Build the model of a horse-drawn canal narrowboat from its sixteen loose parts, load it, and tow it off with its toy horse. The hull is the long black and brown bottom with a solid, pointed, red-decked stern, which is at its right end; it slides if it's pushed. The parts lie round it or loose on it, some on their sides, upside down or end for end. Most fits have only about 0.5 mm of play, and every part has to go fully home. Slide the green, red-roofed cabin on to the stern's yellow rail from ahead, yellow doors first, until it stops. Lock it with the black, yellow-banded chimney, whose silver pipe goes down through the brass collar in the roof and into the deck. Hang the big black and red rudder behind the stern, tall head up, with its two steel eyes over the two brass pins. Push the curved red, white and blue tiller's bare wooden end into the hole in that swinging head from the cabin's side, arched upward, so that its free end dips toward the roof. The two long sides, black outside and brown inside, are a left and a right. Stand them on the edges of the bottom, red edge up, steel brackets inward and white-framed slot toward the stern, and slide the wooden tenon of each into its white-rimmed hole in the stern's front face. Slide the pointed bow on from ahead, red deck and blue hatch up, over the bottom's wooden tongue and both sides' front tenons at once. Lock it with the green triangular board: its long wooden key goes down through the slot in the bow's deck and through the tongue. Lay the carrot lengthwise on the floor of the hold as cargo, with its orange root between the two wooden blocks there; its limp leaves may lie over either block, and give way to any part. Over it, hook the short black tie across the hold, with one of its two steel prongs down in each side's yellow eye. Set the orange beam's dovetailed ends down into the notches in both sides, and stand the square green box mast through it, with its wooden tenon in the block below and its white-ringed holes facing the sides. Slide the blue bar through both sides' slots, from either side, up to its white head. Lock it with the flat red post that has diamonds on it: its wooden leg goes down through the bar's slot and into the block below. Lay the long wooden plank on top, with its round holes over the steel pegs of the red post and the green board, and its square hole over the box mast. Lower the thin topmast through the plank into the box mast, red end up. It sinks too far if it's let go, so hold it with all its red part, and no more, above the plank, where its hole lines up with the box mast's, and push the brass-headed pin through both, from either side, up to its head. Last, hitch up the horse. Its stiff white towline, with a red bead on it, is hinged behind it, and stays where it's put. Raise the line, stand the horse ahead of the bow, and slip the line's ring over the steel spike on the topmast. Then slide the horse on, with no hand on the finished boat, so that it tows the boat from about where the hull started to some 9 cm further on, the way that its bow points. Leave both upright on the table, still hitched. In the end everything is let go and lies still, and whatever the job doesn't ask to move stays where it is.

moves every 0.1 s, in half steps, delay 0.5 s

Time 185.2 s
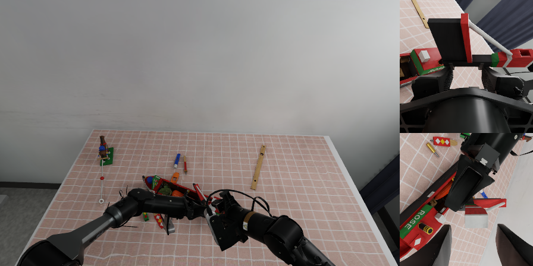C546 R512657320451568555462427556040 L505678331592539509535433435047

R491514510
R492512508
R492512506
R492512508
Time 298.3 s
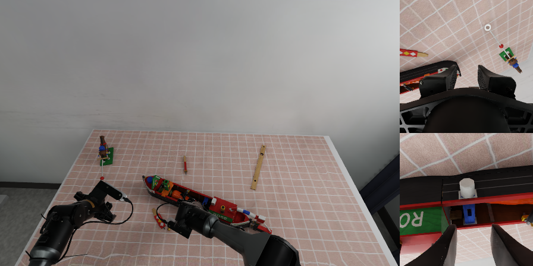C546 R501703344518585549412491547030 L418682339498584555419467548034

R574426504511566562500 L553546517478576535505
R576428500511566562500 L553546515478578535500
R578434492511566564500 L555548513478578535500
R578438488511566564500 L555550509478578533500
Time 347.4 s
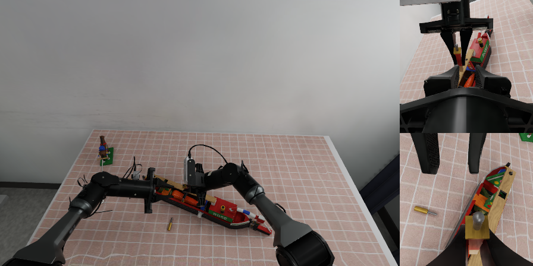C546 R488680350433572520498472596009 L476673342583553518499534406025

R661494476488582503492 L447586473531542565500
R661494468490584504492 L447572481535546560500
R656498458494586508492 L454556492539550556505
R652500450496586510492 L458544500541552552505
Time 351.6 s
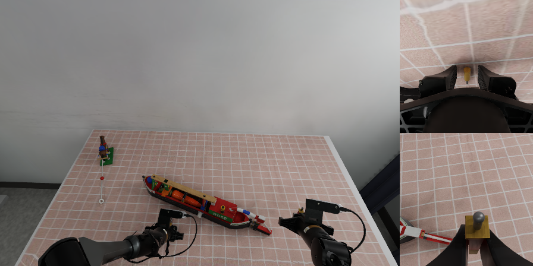C546 R579677323514574566598500480010 L469727332510587549402501519034

L500500500500500500480
L500500500500500500490
L500500500500500500490
L500500500500500500490
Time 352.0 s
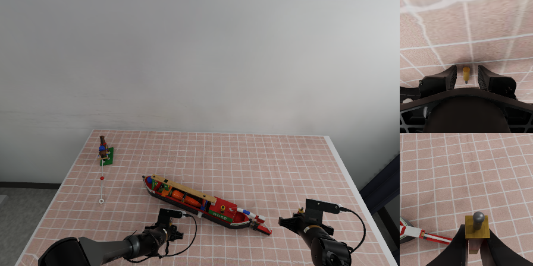C546 R579677323514574566598500480010 L469727333510587549402501519027

L500482500
L502466502502498500490
L502446502
L504430506
L504444506
L504466504
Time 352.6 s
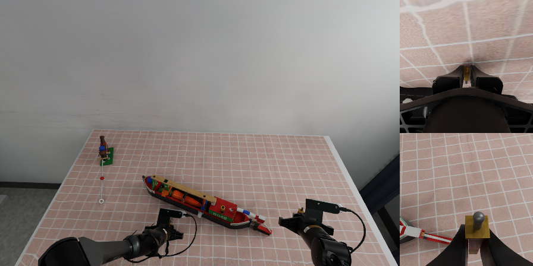C546 R579677323514574566598500480010 L469727333510587548402501519010

L504480502
L504484504
L506482504
L506482504
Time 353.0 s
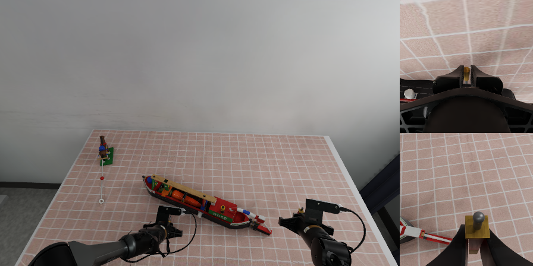C546 R579677323514574566598500480010 L468721333508587548402500517010

L506486504
L504492502
L502496500
hold
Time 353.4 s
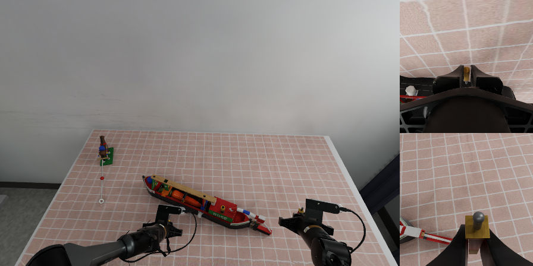C546 R579677323514574566598500480010 L468719332508587548402499517010

hold
hold
hold
R485478527502490500491 L465496516486492503490
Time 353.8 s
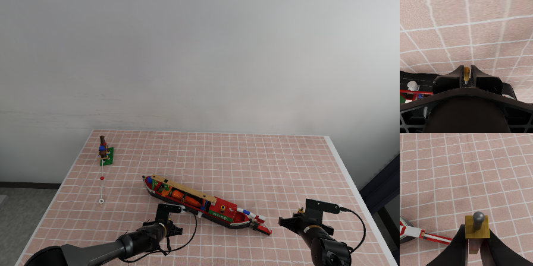C546 R579677323514574566598500480010 L469717333509587549401500517010

R468458552504482500491 L427494530470482507490
R452440574508472500491 L415498522450486498490
R438440585506468502491 L422508504433494485490
R423442596506462502491 L464504496436510461490
R409442603506458502491 L500496498447520441490
R395448603506456502491 L525480519472524427490
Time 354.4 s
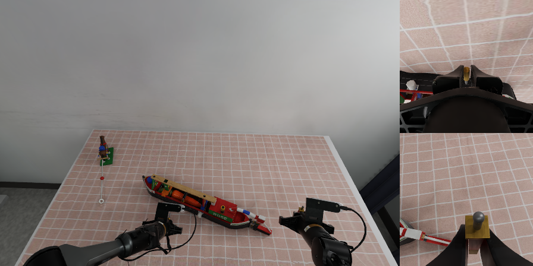C546 R579674324514572568598499482010 L466717334507588546401500515011

R385450602506454504491 L532464538490522420490
R375462596504454504491 L525450563512516421490
R366472591504454502491 L514442577524510425490
R356484579502454502491 L502450576531504438490
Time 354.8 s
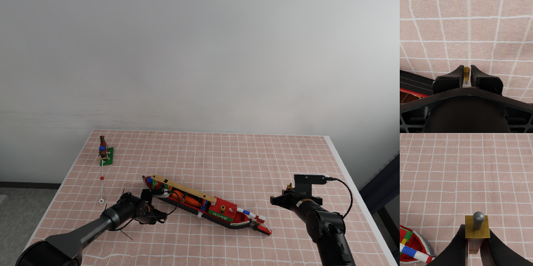C546 R570665340501570572600498500010 L454715337516597516401515509010

R351492571502452502491 L494458572532498450490
R347504560502452502491 L499494558521498469490
R342512550500452502491 L506524546511498483490
R338522538500454502491 L505530528502500492490
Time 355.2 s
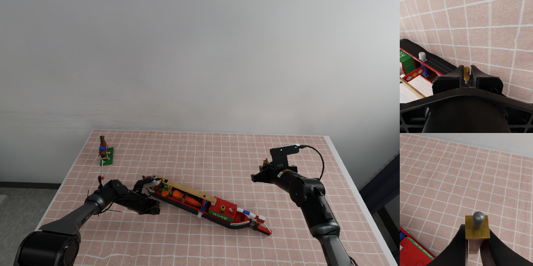C546 R552657359483566573597498525010 L458708344557582509418555518010

R337530528500454504491 L503522512
R336538514498456504491 L500514506
R338544506498456504491 L500510502
R341550492498456502491 L500510502
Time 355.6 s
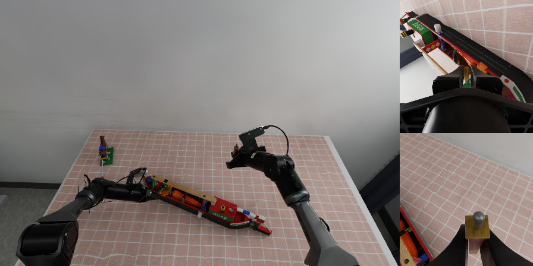C546 R528656373464565568587496549010 L458703356575562521434570528010

R347554483498458502491 L500510502
R358554473496460502491 L500508502
R370554466496464502491 L500504500
R388552461496468502491
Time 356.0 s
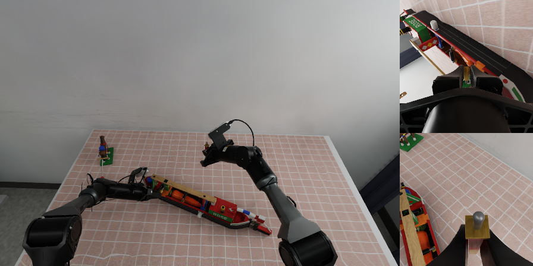C546 R502662379448564557572497569010 L458705358577561521436571529011

R398550461496470502491
R428550467496480502491
R453554476496486502491
R475534483498494502491
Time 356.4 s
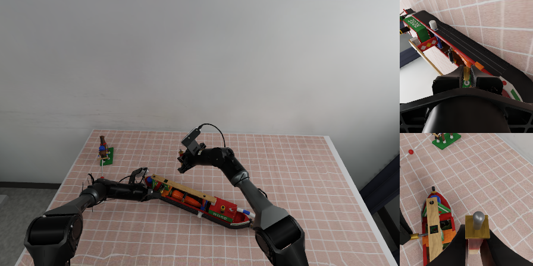C546 R479673379437564544555497583010 L459706358577560520436572528011

R485516489
R492502490
R492496490
R494496490
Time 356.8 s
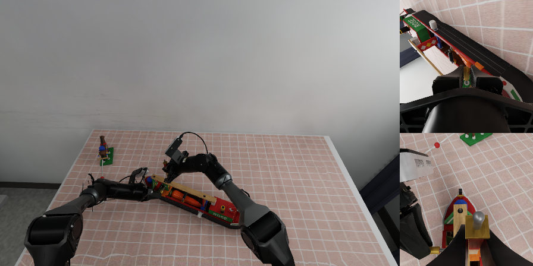C546 R464683374432565534543498590010 L459706358577560521436572528011

R494496490
R496498492
R496498492
R498496494
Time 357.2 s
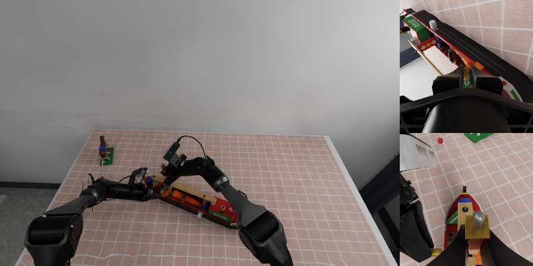C546 R463687374431565533542498591010 L459706358577560521436572528011

R498496494
R498496496
R500496498
hold
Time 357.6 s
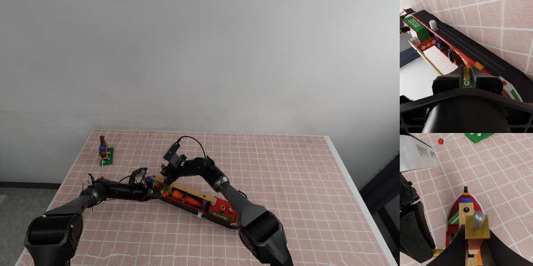C546 R463687373431565533542499591010 L459706358577560521436572528011

hold
hold
hold
hold
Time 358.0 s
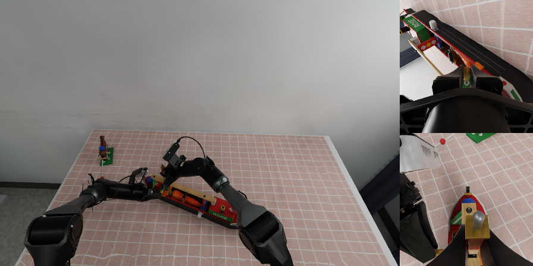C546 R462687373431565532542499591010 L459706358577560521436572528011

R500498500500500502491
R502498498
R502504500
R502510502
R500512504
R500510504
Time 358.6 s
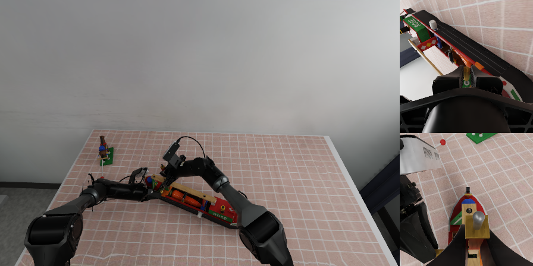C546 R462686372431564532541499591010 L459706358577560521436572528011

R500510506
R500512506
R500514506
R500518506
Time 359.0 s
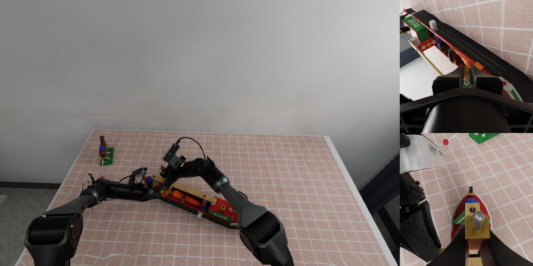C546 R462687371430564531541500591010 L459706358577560521436572528011

R502516504
R502514504
R500510504
R500508504
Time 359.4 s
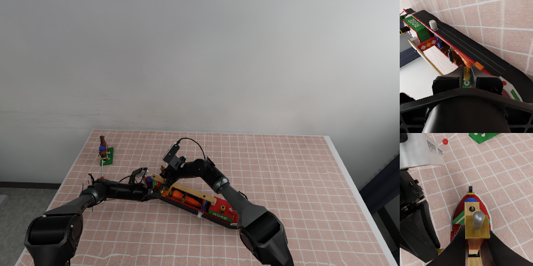C546 R462688372430564532541499591010 L459706358577560521436572528011

R500508504
R500508504
R500506504
R500508502
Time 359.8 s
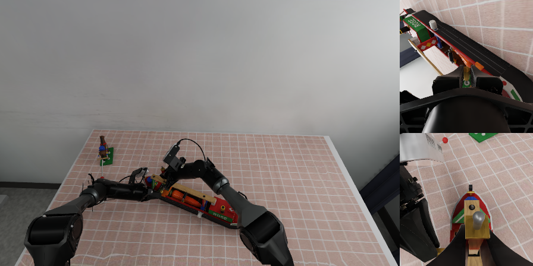C546 R462689372430564532540499591010 L459706358577560521436572528011

R500506502
R500504502
hold
hold
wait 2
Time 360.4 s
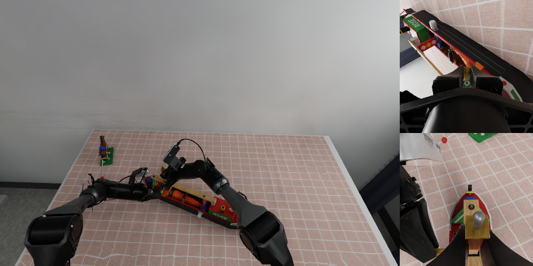C546 R462689372430563532541499591010 L459706358577560521436572528011

hold
R500508500
R502518502
R502516502
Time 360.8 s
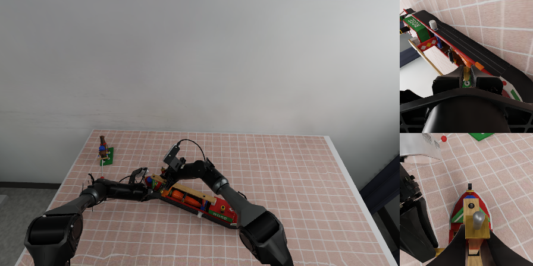C546 R462690372430564532541499591010 L459706358577560521436572528011

R502518502
R502520502
R504522502
R504522502
R504528502
R502526502
R502530502
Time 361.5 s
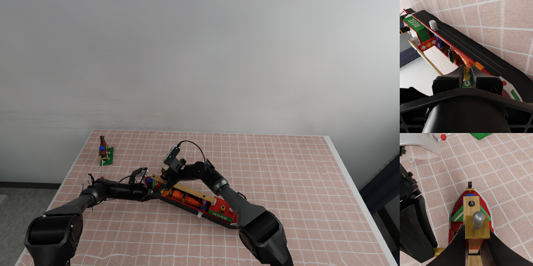C546 R462692372430563532541500591010 L459706358577560521436572528011

R504534502
R504534500
R504532500
R504532502
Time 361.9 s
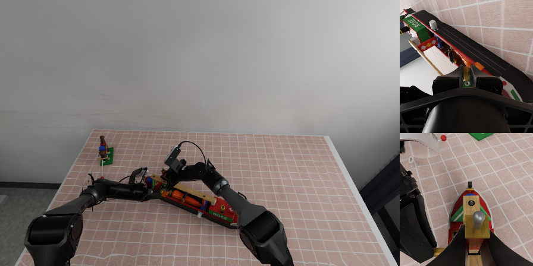C546 R462692372429562532541500591010 L459706358577560521436572528011

R504532502498500494491
R504532500498500494491
R504532500
R504530500
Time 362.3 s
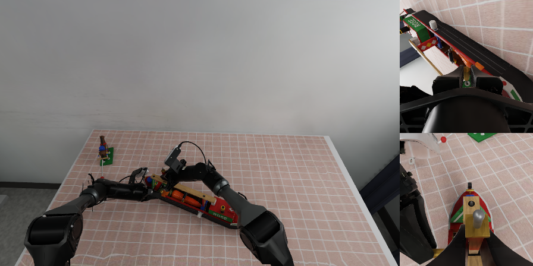C546 R462692372428561533541500591010 L459706358577560521436572528011

R504530500
R504530500
R504530500
R504530500
R504530500
R504530500
R504530500
R504530500
R502530500
R502516498498498498491
R504502498500498500491
R502504496
R498504496498498496491
R500504498496498498491
R504506500494498502491
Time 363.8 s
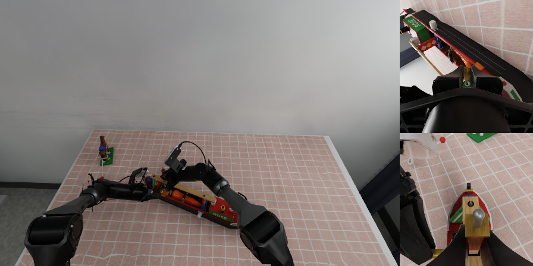C546 R462692372428561533541499591010 L459706358577560521436572528011

R502504496498498502491
R500502494502498502491
R500506494504498498491
R498510496504498496491
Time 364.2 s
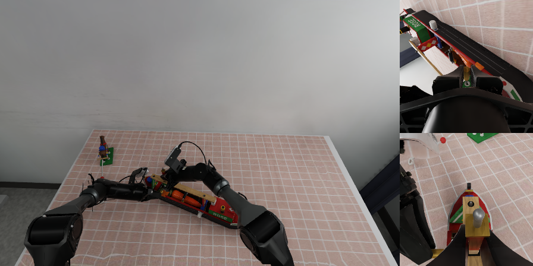C546 R462692372428561533541499591010 L459706358577560521436572528011

R500512500500498494491
R504512504496500492491
R504512502498500496491
R504512500498500500491
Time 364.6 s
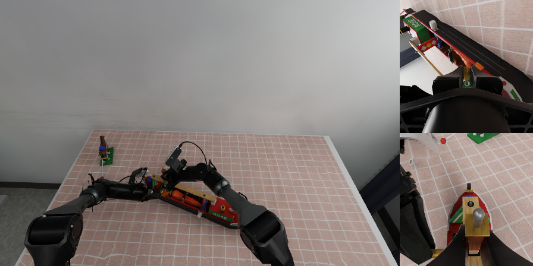C546 R462692372427560533541499591010 L459706358577560521436572528011

R502514498
R502512500
R502492502
R500476500
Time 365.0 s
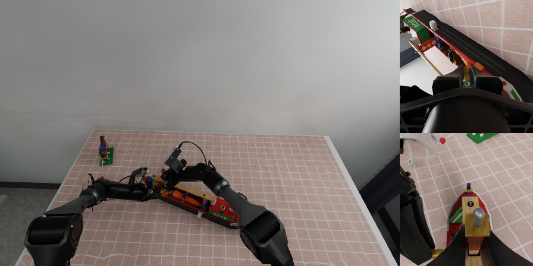C546 R462692372428561533541499591010 L459706358577560521436572528011

R500472500
R500472500
R500472500
R500472500
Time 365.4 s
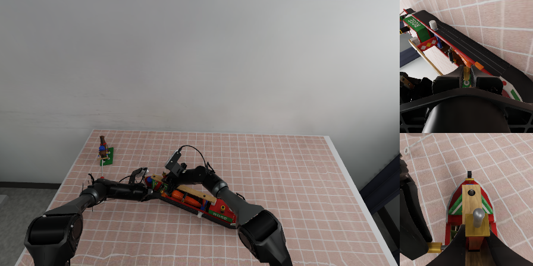C546 R462699372429563532541500591010 L459706358577560521436572528011

R500474500
R500476500
R500476500
R500482500
R500488500
R500494500
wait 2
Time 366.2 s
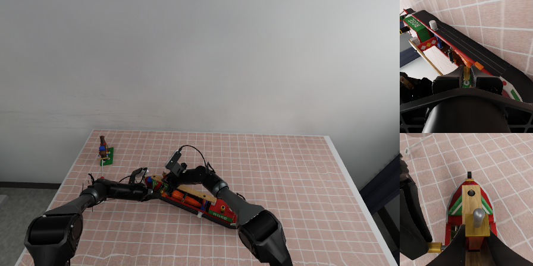C546 R462698372429563532541500591010 L459706358577560521436572528011

hold
R498504500
R500508500
R500506500
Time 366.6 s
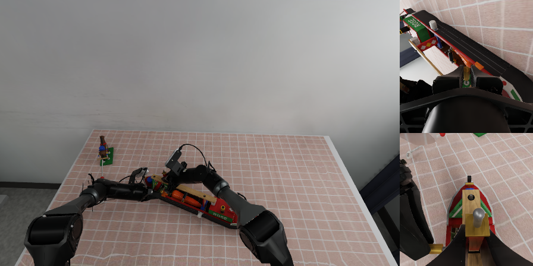C546 R463696372429562533541500591010 L459706358577560521436572528011

R500508500
R500508502
R500508500
R500508500
R500508502
R500508500
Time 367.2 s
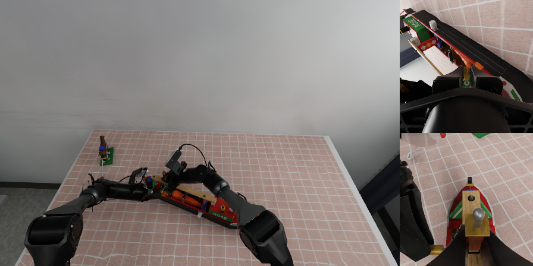C546 R462696372428561533541499591010 L459706358577560521436572528011

R500508500
R500506500
R500506500
R500506500
R500506500
R500506500
R500506500
R500504500
R500504500
R500504500
R500504500
R500504500
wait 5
R500506500
R500510500
R500510500
R502508500
R502508500
R502508500
R502508500
R502508500
R502508500
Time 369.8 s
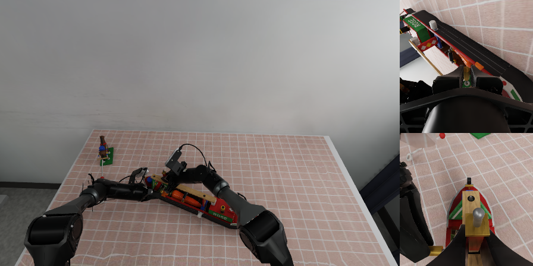C546 R462696372428561533541499591010 L459706358577560521436572528011

R502508500
R502508500
R502506498
R502506500
R502506500
R502506500
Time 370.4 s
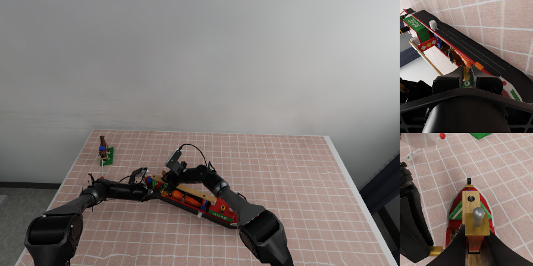C546 R462696372428561533541499591010 L459706358577560521436572528011

hold
R498484500
R498480500
R498480500
R498488500
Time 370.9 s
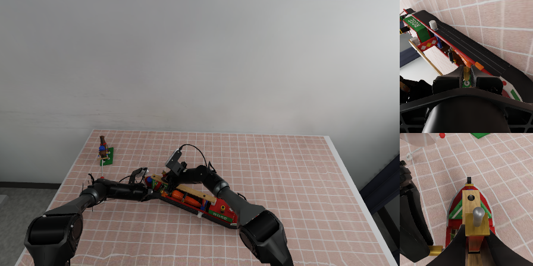C546 R462697372428562533541500591010 L459706358577560521436572528011

R500494500
R500494500
R500494500498498502491
R500484498500498502491
R498472496502498504491
R496472494504498502491
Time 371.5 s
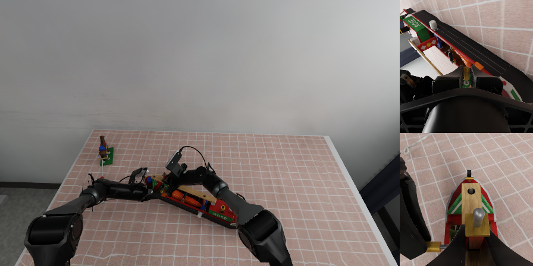C546 R463699372429562532541500591010 L459706358577560521436572528011

R496472494504498500491
R498474498502500498491
R498474502498500498491
R500474502498500502491
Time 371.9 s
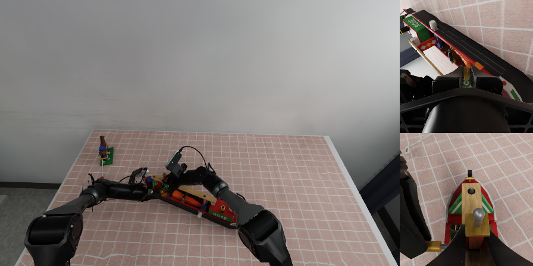C546 R463699372429562532541500591010 L459706358577560521436572528011

R502476500500500506491
R502486500502500506491
R502490502
R500488502
R500488502
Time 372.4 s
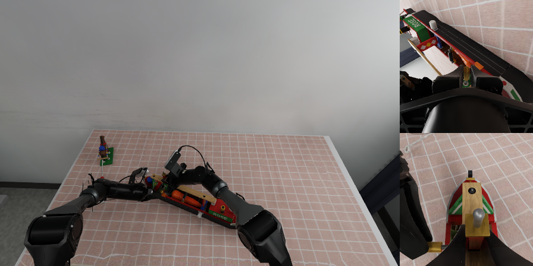C546 R462698372430564532540499591010 L459706358577560521436572528011

R500486502
R500486502
R500486502
R500486502
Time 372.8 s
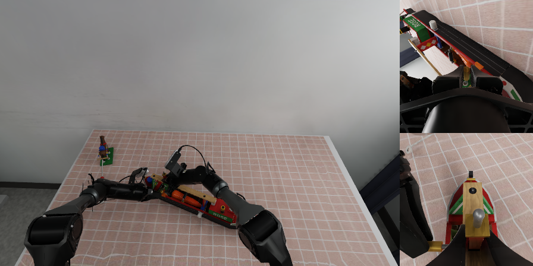C546 R462698372429563532540499592010 L459706358577560521436572528011

R500486502
R500488502
R500490502
R500494500
hold
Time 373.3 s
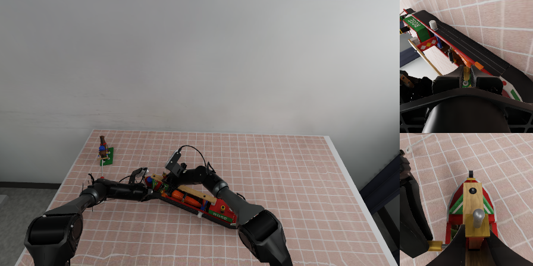C546 R462698372429563532540499592010 L459706358577560521436572528011

hold
hold
hold
R500502502498500500491
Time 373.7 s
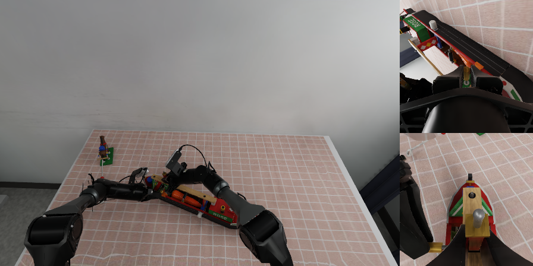C546 R463697372428562532540499592010 L459706358577560521436572528011

R502502502496500500491 L502500500500498498490
R500500500498500502491 L504502500
R498498498 L504502500500496498490
R496502498502500500491
R496504498502500496491 L502504502502496500490
R498504498500500498491
R500504500
hold
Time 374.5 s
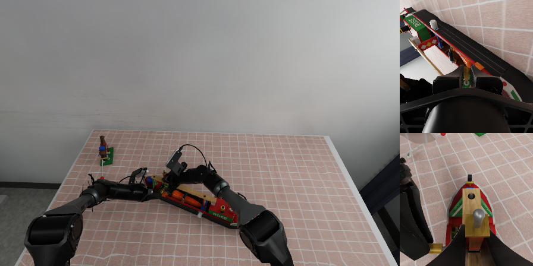C546 R463696372428562532541500591010 L459706358577560521437573527011

hold
hold
hold
L502496500498500500490
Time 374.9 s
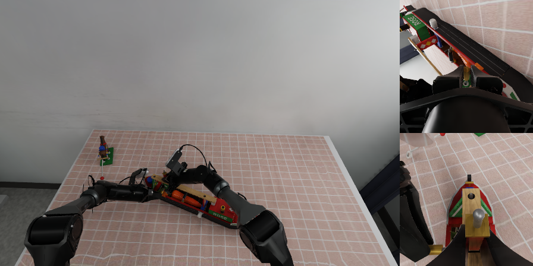C546 R463697372428562532541500591010 L459707358577559522437573526011

L502494500
L502496504
L502498508498500500490
L502496510
L503498512
L503502512
